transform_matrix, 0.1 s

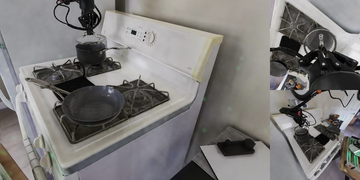R 661 303 200, 1 0 -100, 96 28 1, 16. Camera 76 -465 423, 68 52 -52, 63 -78 4
matrix: -0.283 0.959 0.014 0.661 0.959 0.283 0.003 0.303 -0.001 0.014 -1.000 0.200; gripper: 0.016

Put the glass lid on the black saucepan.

matrix: -0.272 0.962 -0.002 0.666 0.962 0.272 -0.002 0.309 -0.001 -0.003 -1.000 0.212; gripper: 0.000
